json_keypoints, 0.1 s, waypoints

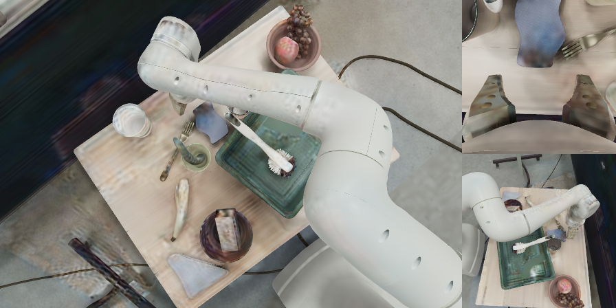R 779 -20 91, -7 0 -100, 2 100 0, 89. Camera 535 35 888, 8 -5 -100, -63 -78 -1
{"arm": {"points": [786.9, -20.3, 211.1, 777.7, -74.4, 91.2, 779.6, 34.8, 91.5]}}

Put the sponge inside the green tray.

{"arm": {"points": [776.8, -20.9, 211.6, 769.8, -79.9, 92.0, 772.1, 37.6, 91.6]}}
